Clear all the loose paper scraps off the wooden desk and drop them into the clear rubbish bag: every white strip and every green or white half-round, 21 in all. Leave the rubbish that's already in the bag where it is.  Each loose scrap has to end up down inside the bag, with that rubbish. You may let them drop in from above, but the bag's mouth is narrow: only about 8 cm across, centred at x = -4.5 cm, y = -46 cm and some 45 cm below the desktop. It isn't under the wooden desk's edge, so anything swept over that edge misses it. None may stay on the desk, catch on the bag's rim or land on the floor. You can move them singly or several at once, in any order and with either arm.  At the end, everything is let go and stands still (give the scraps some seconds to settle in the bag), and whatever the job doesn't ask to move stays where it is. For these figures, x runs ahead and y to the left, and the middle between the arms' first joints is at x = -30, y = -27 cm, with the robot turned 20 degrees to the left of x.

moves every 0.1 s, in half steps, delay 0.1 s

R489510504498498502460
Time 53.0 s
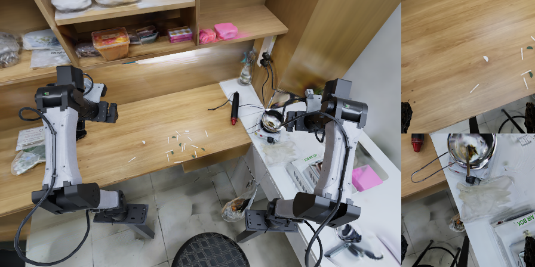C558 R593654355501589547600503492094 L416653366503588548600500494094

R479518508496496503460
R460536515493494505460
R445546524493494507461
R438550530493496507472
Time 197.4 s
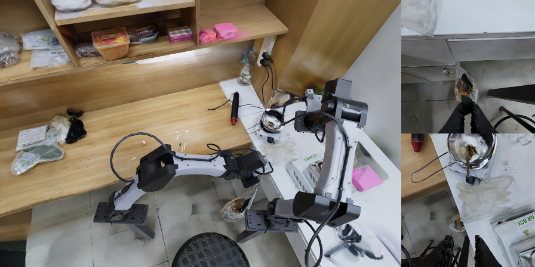C558 R593654356501589546600503492020 L566711329560578515524501403008

L522512510
L513506506
L509498502
L506494499
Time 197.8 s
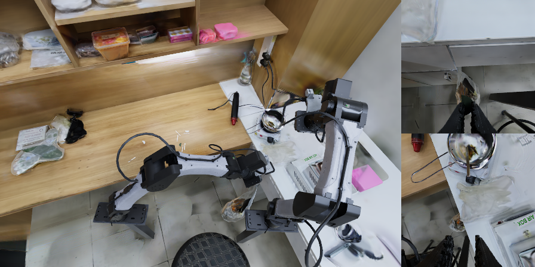C558 R593654356501589546600503492020 L569713331561577516524501403008

L502496498
hold
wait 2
L500500498498502500514
L500500498498502500511
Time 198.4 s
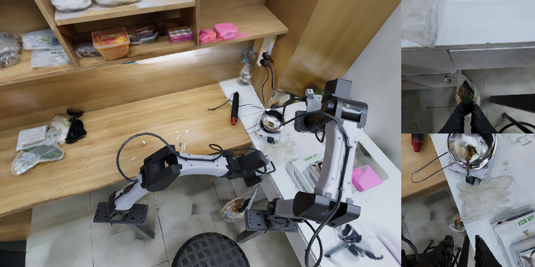C558 R593654356501589546600503492020 L569713331562577516524501403010

L498500498500500500508
hold
hold
hold
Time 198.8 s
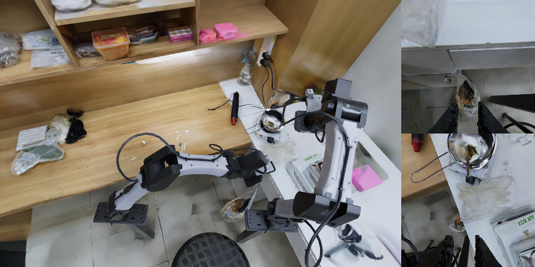C558 R593654356501589546600503492020 L569713331562577516524501403019

L490504514498496502500
L465512555494484509500
L425524611485464517500
L374538665476442527500
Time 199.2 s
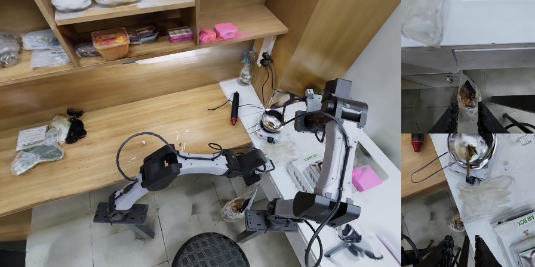C558 R593654356501589546600503492020 L567713338560577519529501404019

L319548698466424535500
L270552697457410540500
L322538614463434531500
L304532587459430532500
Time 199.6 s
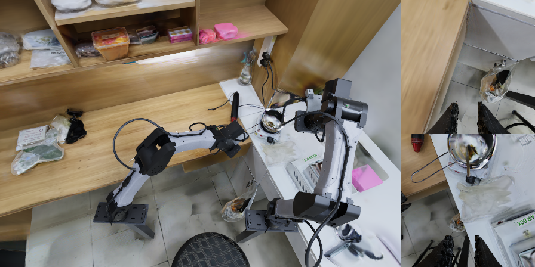C558 R593654356501589546600503492020 L538720376538588529567495426019

L280526567453424531500
L243522561447412532500
L295510537460430526500
L300498516460430524500
